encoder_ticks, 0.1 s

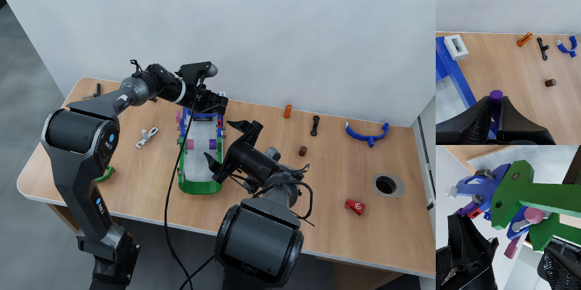R joints -15 76 -24 93 53 21, 285 -37 148, 62 68 -40, -78 45 -44, 90. L joints -8 99 -65 -53 44 39, 397 -12 136, 38 -61 -70, -30 -80 53, 11. Camera -178 -117 807, 56 11 -82, 20 -98 1
1872,2912,1778,3108,2654,2285,90,1960,3173,1310,1440,2543,2493,11

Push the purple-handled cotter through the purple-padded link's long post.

1872,2912,1778,3108,2654,2285,91,1960,3175,1310,1446,2549,2494,0
